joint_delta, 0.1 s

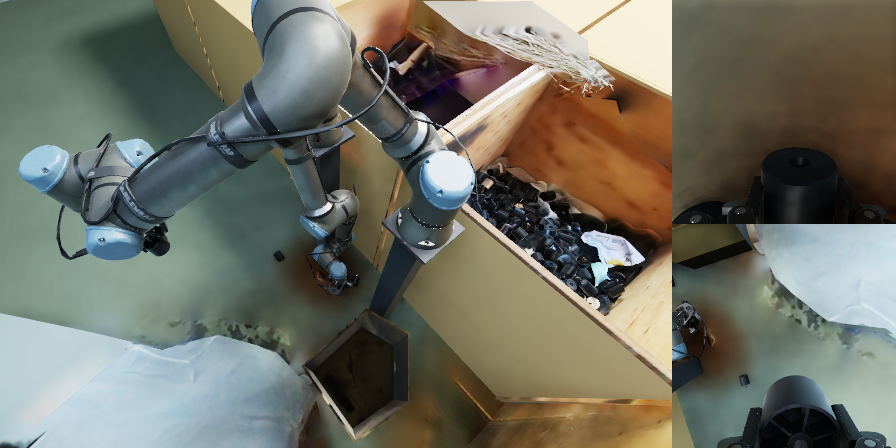R joints 67 -130 -78 -67 90 -100, -590 162 963, 6 -6 -100, -97 23 -7, 47. L joints 185 -250 -23 0 96 67, -84 10 35, 8 6 -100, -47 88 1, 47. Camera -449 -400 1674, 31 38 -87, 78 -63 0

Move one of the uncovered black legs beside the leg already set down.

R500500500500500500460 L497496506496501498517
